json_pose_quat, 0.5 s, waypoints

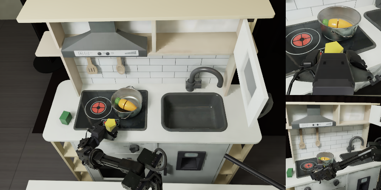R 273 169 42, 82 -35 -45, -40 -92 -1, 51. Camera -200 12 830, 61 3 -79, -2 -100 -5
{"arm": {"position": [0.273, 0.169, 0.042], "rotation": [0.103, 0.833, -0.176, 0.515], "gripper": 0.051}}

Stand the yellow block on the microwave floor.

{"arm": {"position": [0.289, 0.160, 0.031], "rotation": [0.105, 0.830, -0.179, 0.518]}}
